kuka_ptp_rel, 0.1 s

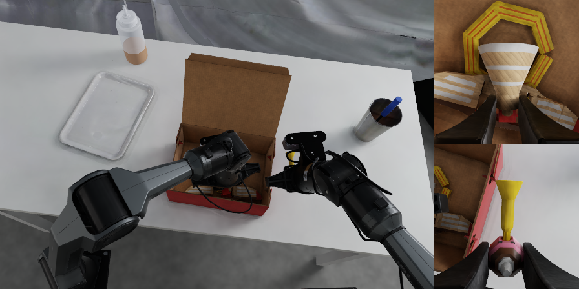R joints 23 80 -55 -7 54 21, 260 -157 164, 30 8 -95, 26 -97 0, 28. L joints -51 116 -86 -2 63 -70, 260 -5 52, 2 -1 -100, 37 -93 1, 20. Camera -2 14 851, 42 2 -91, 14 -99 5

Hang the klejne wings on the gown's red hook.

R: GRIP(0.0)
L: PTP_REL {A1 -0.11, A2 -0.19, A3 0.31, A4 0.23, A5 -0.31, A6 1.82}
L: GRIP(14.2)
